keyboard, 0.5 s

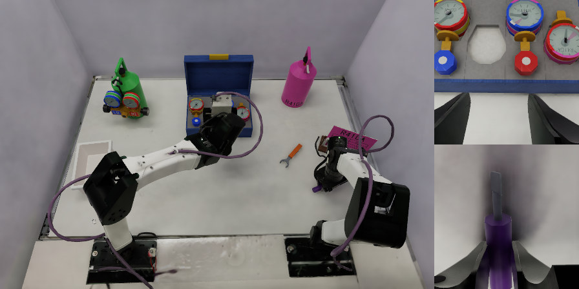R 384 921 392, 30 95 12, 39 -1 -92, 17. L 12 748 549, -2 35 94, 100 0 2, 45. Camera 939, 0 85 52, 100 0 0

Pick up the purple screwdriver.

R> a21 r35 s5 k2 e2 x17 L> a60 f15 w14 i2 e10 j16 x1
